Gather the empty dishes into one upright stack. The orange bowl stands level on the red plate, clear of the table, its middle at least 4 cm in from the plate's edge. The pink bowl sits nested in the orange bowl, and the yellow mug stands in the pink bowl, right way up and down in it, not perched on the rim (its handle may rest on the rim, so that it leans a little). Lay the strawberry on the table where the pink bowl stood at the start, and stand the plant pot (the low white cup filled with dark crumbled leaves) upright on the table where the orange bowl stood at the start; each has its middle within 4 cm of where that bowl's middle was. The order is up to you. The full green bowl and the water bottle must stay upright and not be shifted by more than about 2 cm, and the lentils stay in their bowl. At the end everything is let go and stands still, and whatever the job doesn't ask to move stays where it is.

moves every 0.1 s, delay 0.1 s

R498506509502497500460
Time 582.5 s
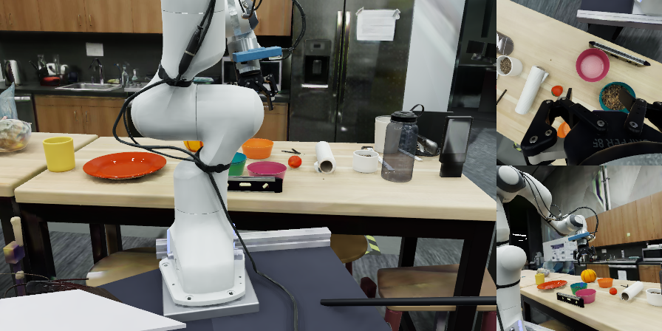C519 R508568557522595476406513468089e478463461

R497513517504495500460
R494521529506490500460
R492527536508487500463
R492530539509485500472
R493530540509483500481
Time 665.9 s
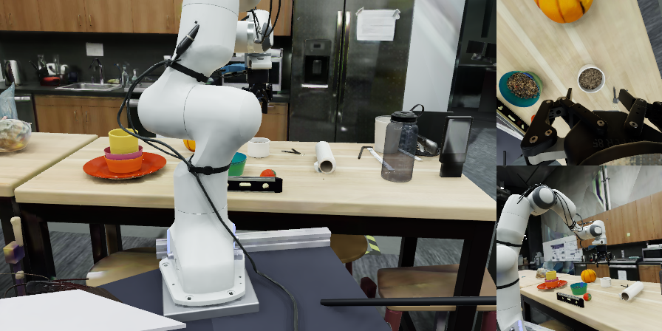C519 R508581608500600500562500578089e487476497

hold
hold
hold
hold
hold
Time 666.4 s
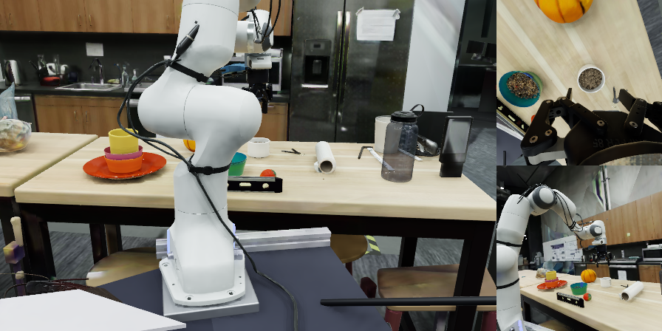C519 R508581609500600500562500578089e487476497

hold
hold
hold
hold
hold
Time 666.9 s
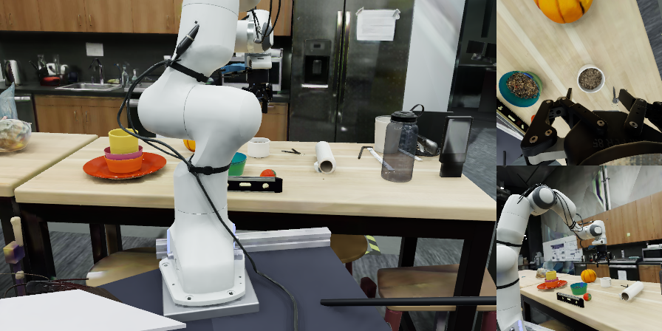C519 R508581609500600500562500578089e487476497

done
